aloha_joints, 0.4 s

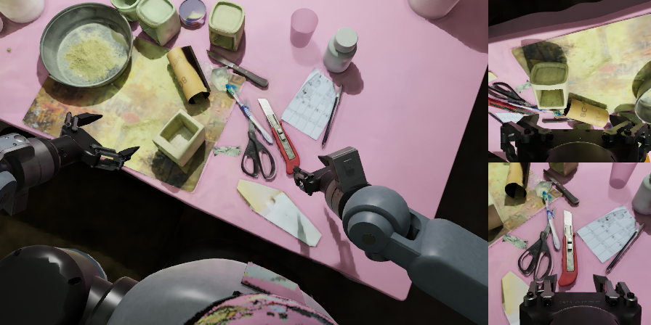R joints -2 43 -60 127 97 -40 48, 359 -1 105, 36 38 -85, 72 -69 0, 54. L joints 151 -51 -92 -137 122 -25 -17, 248 366 171, 63 -22 -74, 27 96 -6, 103. Camera 116 37 977, 21 10 -97, 41 -91 0
[2.643, -0.893, -1.598, -2.395, 2.122, -0.442, -0.297, 1.00, -0.027, 0.746, -1.041, 2.224, 1.688, -0.698, 0.839, 0.52]

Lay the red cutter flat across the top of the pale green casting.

[2.640, -0.895, -1.597, -2.395, 2.124, -0.445, -0.300, 1.00, 0.085, 0.787, -1.144, 2.195, 1.730, -0.649, 0.828, 0.52]
